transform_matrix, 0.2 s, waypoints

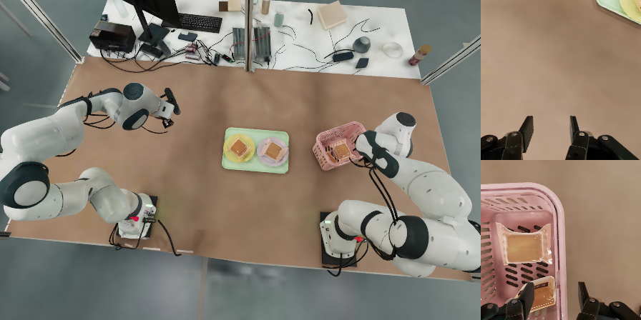R 332 -578 193, 0 0 -100, -91 -42 0, 56. L 423 381 243, 25 -5 -97, -84 -51 -19, 46. Camera -146 -16 1266, 35 2 -94, 8 -100 1
right matrix: 0.416 -0.910 0.000 0.332 -0.910 -0.416 -0.003 -0.578 0.003 0.001 -1.000 0.193; gripper: 0.056
left matrix: 0.484 -0.838 0.252 0.423 -0.858 -0.511 -0.052 0.381 0.173 -0.191 -0.966 0.243; gripper: 0.046

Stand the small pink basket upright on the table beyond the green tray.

right matrix: 0.436 -0.900 0.001 0.328 -0.900 -0.436 0.003 -0.580 -0.002 -0.002 -1.000 0.192
left matrix: 0.485 -0.837 0.254 0.422 -0.857 -0.512 -0.052 0.382 0.174 -0.193 -0.966 0.243
